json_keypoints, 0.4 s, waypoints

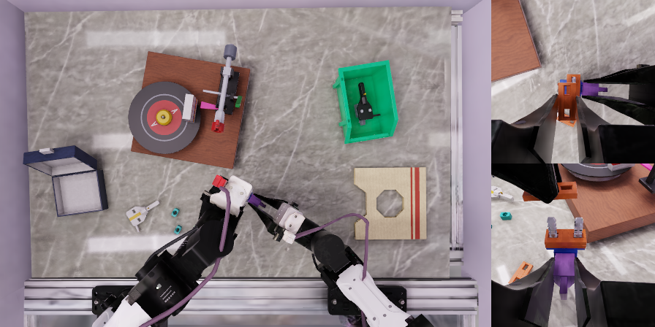R 269 -17 98, 51 85 -12, 86 -51 -2, 20. L 283 28 168, 60 -43 -67, -47 -87 14, 20. Camera 359 1 856, 0 1 -100, 0 -100 -1
{"right": {"points": [208.4, -119.1, 112.5, 251.9, -6.3, 98.5, 286.3, -26.8, 97.8]}, "left": {"points": [210.8, 79.6, 248.6, 274.1, 10.9, 170.7, 292.6, 45.5, 165.3]}}

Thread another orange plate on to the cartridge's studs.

{"right": {"points": [208.8, -119.4, 111.8, 260.9, -11.7, 98.2, 278.1, -21.9, 97.8]}, "left": {"points": [219.1, 70.0, 241.5, 282.2, 5.7, 161.6, 292.4, 22.7, 158.5]}}
